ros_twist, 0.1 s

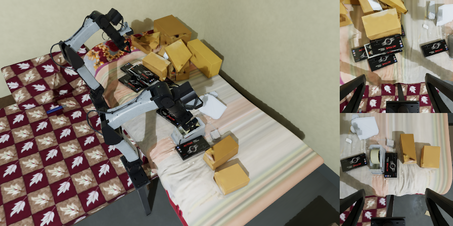R 278 -329 422, 48 0 -88, 0 -100 0, 98. L 269 328 430, 48 1 -88, 3 -100 0, 98. Camera -81 -777 1150, 33 55 -77, 86 -52 0

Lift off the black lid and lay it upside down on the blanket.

right_twist: {linear: {x: 0.000, y: 0.000, z: 0.000}, angular: {x: 0.00, y: 0.00, z: 0.00}}
right_gripper: {position: 0.098}
left_twist: {linear: {x: 0.077, y: -0.185, z: -0.145}, angular: {x: 0.09, y: -0.05, z: -0.67}}
left_gripper: {position: 0.098}
